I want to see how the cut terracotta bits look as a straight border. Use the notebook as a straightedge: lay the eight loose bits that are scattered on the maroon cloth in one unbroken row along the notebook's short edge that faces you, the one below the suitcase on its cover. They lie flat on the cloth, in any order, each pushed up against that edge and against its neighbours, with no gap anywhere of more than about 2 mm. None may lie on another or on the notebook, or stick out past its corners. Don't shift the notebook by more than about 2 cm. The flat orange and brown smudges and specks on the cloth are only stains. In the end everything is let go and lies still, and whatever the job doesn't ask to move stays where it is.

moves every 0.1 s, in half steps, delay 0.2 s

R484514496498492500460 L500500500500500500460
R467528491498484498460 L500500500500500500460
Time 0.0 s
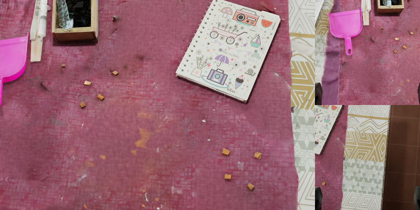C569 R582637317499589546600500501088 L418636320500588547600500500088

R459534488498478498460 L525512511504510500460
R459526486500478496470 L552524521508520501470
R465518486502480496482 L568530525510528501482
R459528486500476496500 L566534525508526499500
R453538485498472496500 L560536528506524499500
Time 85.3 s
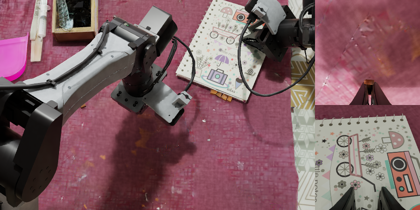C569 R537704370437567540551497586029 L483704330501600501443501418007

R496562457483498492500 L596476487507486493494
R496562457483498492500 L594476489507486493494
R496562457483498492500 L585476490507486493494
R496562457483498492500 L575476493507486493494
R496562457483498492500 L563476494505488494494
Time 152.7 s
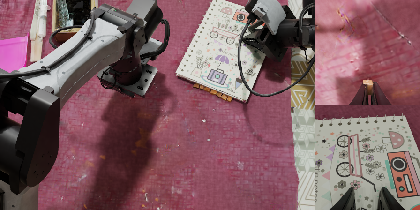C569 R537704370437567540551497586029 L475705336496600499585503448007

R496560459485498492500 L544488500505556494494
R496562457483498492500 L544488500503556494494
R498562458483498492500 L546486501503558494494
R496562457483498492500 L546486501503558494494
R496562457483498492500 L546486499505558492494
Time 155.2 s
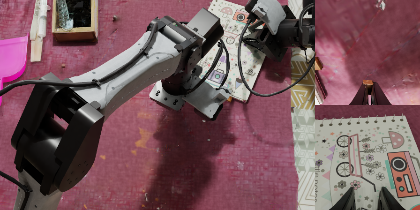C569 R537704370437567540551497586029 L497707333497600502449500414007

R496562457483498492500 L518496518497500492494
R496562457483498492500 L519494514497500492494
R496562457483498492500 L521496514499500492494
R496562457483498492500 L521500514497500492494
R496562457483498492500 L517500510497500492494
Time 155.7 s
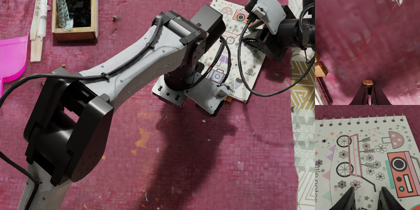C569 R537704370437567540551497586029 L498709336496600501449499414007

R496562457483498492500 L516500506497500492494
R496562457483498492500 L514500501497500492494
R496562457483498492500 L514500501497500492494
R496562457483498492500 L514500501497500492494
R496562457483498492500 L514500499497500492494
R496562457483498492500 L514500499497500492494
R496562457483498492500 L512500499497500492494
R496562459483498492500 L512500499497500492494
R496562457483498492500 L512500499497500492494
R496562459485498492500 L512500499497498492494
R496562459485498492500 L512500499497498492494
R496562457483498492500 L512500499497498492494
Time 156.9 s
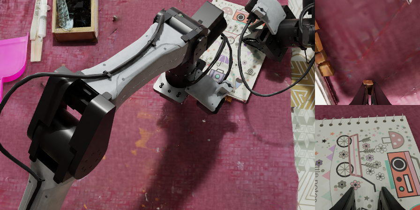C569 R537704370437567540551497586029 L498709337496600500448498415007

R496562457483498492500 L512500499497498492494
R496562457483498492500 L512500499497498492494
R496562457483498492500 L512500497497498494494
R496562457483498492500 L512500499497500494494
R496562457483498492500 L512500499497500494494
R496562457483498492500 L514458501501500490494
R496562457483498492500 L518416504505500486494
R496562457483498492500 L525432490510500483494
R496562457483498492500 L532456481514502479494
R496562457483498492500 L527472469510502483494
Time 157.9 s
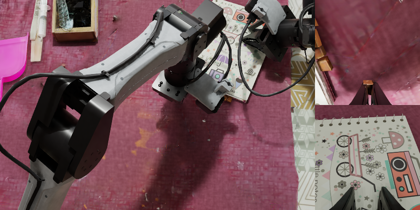C569 R537704370437567540551497586029 L498705337498600502448500414007

R496562457483498492500 L519488474501500490494
R496562457483498492500 L517492488497500494494
R496562459483498492500 L514494497497498494494
R496562459485498492500 L516500502494498495494
R496562459485498492500 L518504506494498495494
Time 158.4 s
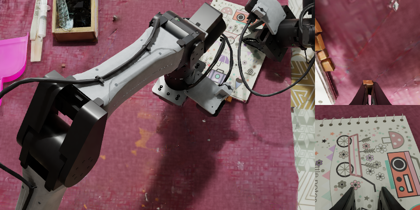C569 R537704370437567540551497586029 L499706335499600503448502415007

R496562457483498492500 L515506508494496495494
R498562458483498492500 L514500505497496494494
R496562457483498492500 L515498508497496494494
R496562457483498492500 L515498508497498494494
R496562457483498492500 L516498506497498494494
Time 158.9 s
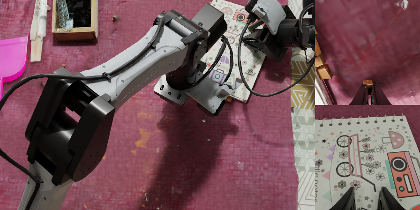C569 R537704370437567540551497586029 L499709337497600501448499415007

R496562457483498492500 L514498503497498494494
R496562457483498492500 L512498499497498494494
R496562457483498492500 L512498499497498494494
R496562457483498492500 L512498499497498494494
R496562459485498492500 L512498499497498494494
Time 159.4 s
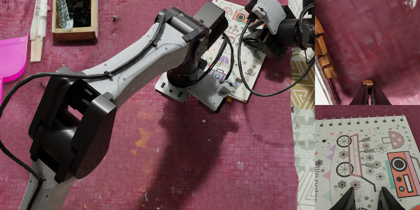C569 R537704370437567540551497586029 L499709337497600500448499414007

R496562457483498492500 L512498499497498494494
R496562457483498492500 L512498499497498494494
R496562457483498492500 L512498499497498494494
R498562458483498492500 L512498499497498494494
R496562457483498492500 L512498499497498494494
R496562457483498492500 L512498499497498494494
R496562457483498492500 L510498497499498494494
R496562457483498492500 L510498497499498494494
R496562459483498492500 L509498495
R496562457483498492500 L509498495
R498562460485498492500 L509498495
R496562459485498492500 L509498495
R496562457483498492500 L509498495
R496562457483498492500 L509498495
R496562457483498492500 L509498495
R496562457483498492500 L509498495
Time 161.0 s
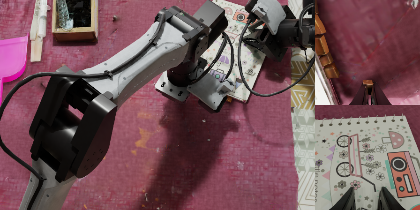C569 R537704370437567540551497586029 L499709337498600500449499414007

R496562457483498492500 L507498495
R496562457483498492500 L504498498
R496562457483498492500
R496562457483498492500
R496562457483498492500
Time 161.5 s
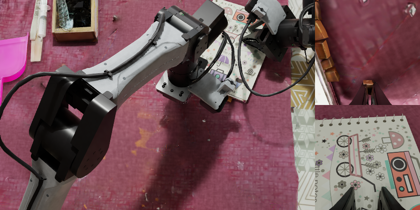C569 R537704370437567540551497586029 L500709337500600498449498414007

R496562457483498492500 L500498500502502500523
R496562457483498492500 L500498500502502500523
R498562460483498492500 L500498500502502502516
R496562459483498492500
R496560459485498492500
R496562459485498492500
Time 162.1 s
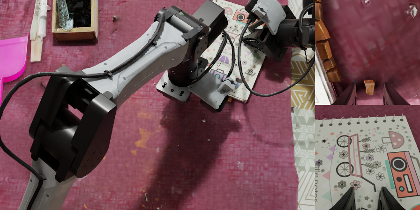C569 R537704370437567540551497586029 L501709337500600498450499414029

R496562457483498492500 L500460502504502498500
R498562458483498492500 L504422504509502495500
R496562457483498492500 L497430490513510491500
R496562457483498492500 L494444475517518488500
R496562457483498492500 L479464452515524491500
R496562457483498492500 L472486439510530497500
R496562457483498492500 L477506466502522502500
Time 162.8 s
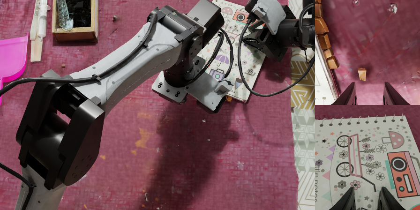C569 R537704370437567540551497586029 L498703332504600503445504417029

R496562457483498492500 L482514494497514506500
R496562457483498492500 L490516515495506506500
R496562457483498492500 L490518519495504508500
R496562457483498492500 L492516521497502506500
R496562457483498492500 L496508522
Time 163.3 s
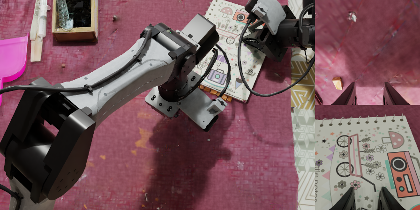C569 R537704370437567540551497586029 L496707329501600500439500420029

R496562459485498492500 L500502522
R496562459485498492500 L502498524
R496562457483498492500 L502498524
R496562457483498492500 L503496526
R496562457483498492500 L503496526
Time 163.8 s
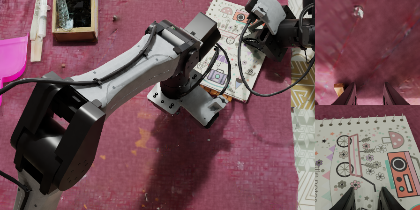C569 R537704370437567540551497586029 L497709331501600499439499421029

R498562458483498492500 L503496526
R496562457483498492500 L498496520
R496562457483498492500 L494496518
R496562457483498492500 L493496513
R496562457483498492500 L493496513
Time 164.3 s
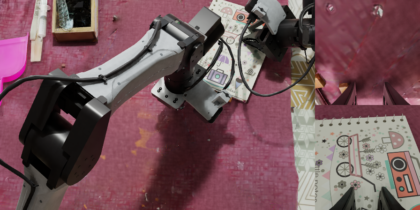C569 R537704370437567540551497586029 L499709334501600499439500421029

R496562457483498492500 L493496511
R496562457483498492500 L493496511
R496562457483498492500 L493496511
R496562457485498492500 L493496511
R496562459485498492500 L493496511
R496562457483498492500 L495498512
R496562457483498492500 L495498508
R496562457483498492500 L498500504
R496562457483498492500
R496562457483498492500
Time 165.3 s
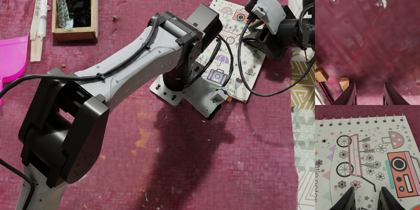C569 R537704370437567540551497586029 L498708335501600500439500421029

R496562457483498492500 L502504504
R496562457483498492500 L503506508500498502500
R496562457483498492500 L505506511500500502500
R498562458483498492500 L505502511500502500500
R498562458483498492500 L507500513
R496562459483498492500 L507500513
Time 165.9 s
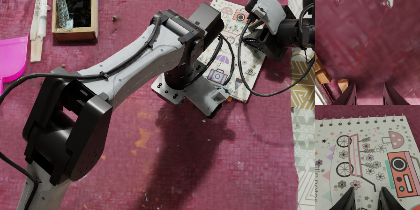C569 R537704370437567540551497586029 L499709336500600499438500421029

R496562459485498492500 L509500513
R496560459485498492500 L509500513
R496562457483498492500 L511500513
R496562457483498492500 L511500513
R496562457483498492500 L507500509
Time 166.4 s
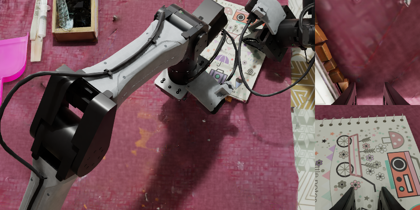C569 R537704370437567540551497586029 L501708339500600499438500422029

R496562457483498492500 L504500504
R496562457483498492500 L504500502
R496562457483498492500
R496562457483498492500
R496562457483498492500
R498562458483498492500
R496562457483498492500
R498532464487498493500 L496490496502500498500
R497502468489498493500 L491478489504500496500
R497482472491498493500 L485472484507500495500
R496442483497496494500 L473450469504500498500
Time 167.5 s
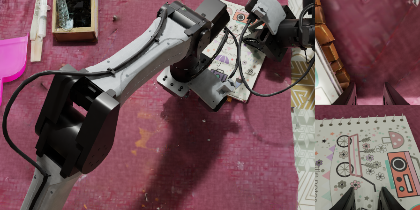C569 R537704370437568538551498586029 L501709339500600499438499422029

R494402499506496497500 L462428456500500500500
R505400494512496497500 L495426467500492500500
R511404489516494500500 L526440478502486498500
R514424477512494501500 L549458491504482498500
R516442479510494503500 L549474489502482498500
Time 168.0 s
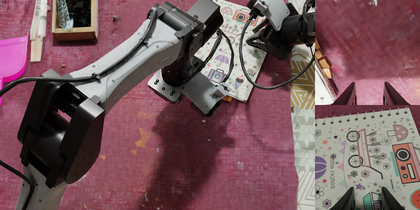C569 R538697366441573533552503585029 L498700335499600498440498420029

R518452484510494503500 L537488490500482502500
R512456485508492505500 L525490492498480502500
R507456487508492505500 L520486498500480500500
R505452492512492505500 L518484498502482500500
R502448496514492505500 L516484498500484500500
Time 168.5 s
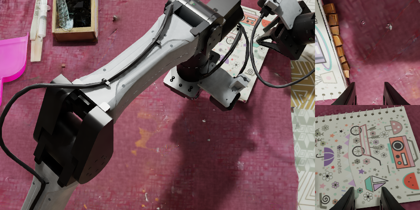C569 R544695363442576531552505585029 L505695335500600499449499414029

R502444498513492507500 L517488496500484500500
R502442498513492507500 L519488496500486500500
R500442500513492507500 L517490494500488500500
R494444499515492508500 L515494491500492500500
R490446501515492508500 L509498491
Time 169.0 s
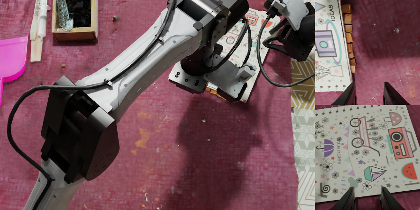C569 R547695362443576530552505585029 L508692336500600500456500410029

R488448501515492508500 L507502491
R488450501513494507500 L507502491
R488450501513494507500 L507502491
R488448501513494507500 L507500491
R488450501513494507500 L507500491
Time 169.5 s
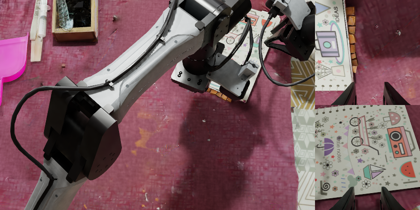C569 R547694362443576530552505585029 L508692336500600500457500410029

R488450501513494507500 L505500492
R488450501513494507500 L503500494
R488450501513494507500 L503500494
R488450501513494507500 L503500494
R488456499511494507500 L503500494
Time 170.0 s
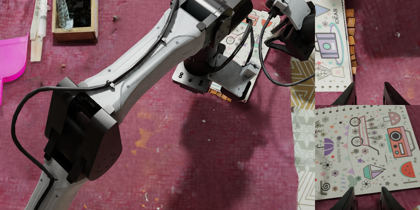C569 R546692362442575531552504586029 L508692335500600500457500410029

R492472499507494507500 L503500494
R496492500 L502500496
hold
hold
hold
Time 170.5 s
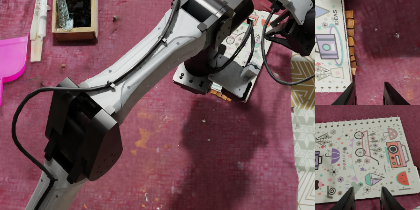C569 R545688362439572533549502587029 L508692335500600500457500410029

hold
R500504498
R500504498
R500506498
R500506498
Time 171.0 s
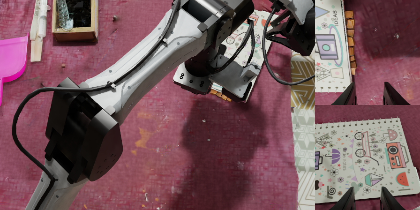C569 R545687362439572533549501587029 L509692335500600499457499410029

R500506498
R500506498
R500506498
R500506498
R500506498
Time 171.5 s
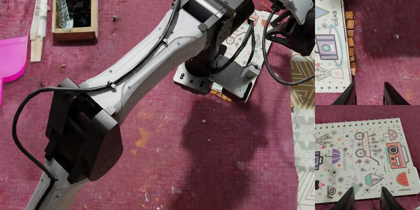C569 R545687362439572533549501587029 L509692335500600499457499410029

R500506498
R500506498
R500506498
R500504498
R500504498
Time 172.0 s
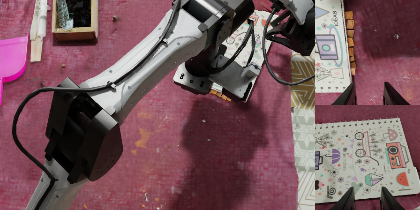C569 R545687362439572533549501587029 L509692335500600499457499410029

R500504500
R500504500
R500504500
done
